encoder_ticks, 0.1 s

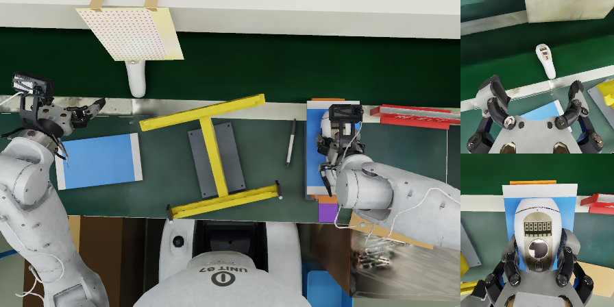R joints 32 -29 -63 -128 38 47 -6, 366 -276 107, 51 -1 -86, 0 -100 1, 79. L joints 88 -76 -113 -118 58 -25 -64, 459 350 214, 80 -21 -56, -25 -97 1, 120. Camera 298 -12 962, 3 1 -100, 0 -100 -1
2415,1716,1326,596,2483,2581,1983,79,3046,1186,766,710,2702,1764,1325,120

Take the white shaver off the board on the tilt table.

2415,1720,1321,589,2483,2584,1985,38,3046,1186,766,710,2702,1764,1325,120
